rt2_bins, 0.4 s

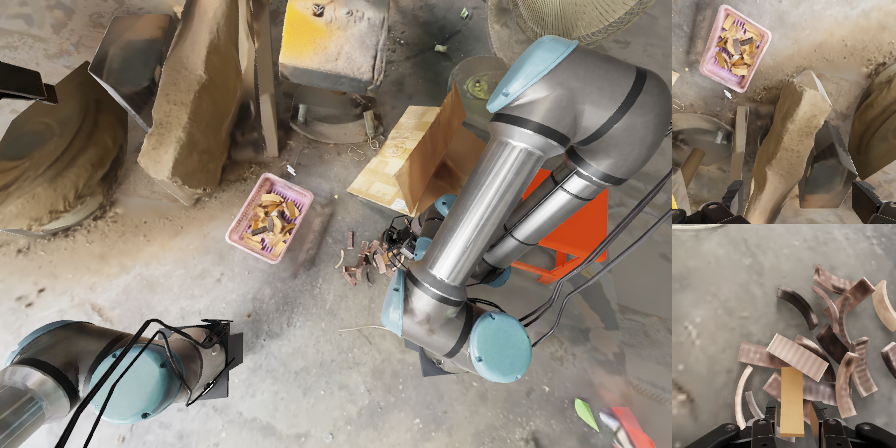R 267 -257 -415, -14 28 -95, 65 75 13, 31. L 375 366 239, 50 -2 -87, 0 100 -2, 88. Camera 80 -1 566, 29 -7 -96, -9 -100 4

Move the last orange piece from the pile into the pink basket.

0 126 130 121 120 121 126 164 128 128 128 128 128 128 0
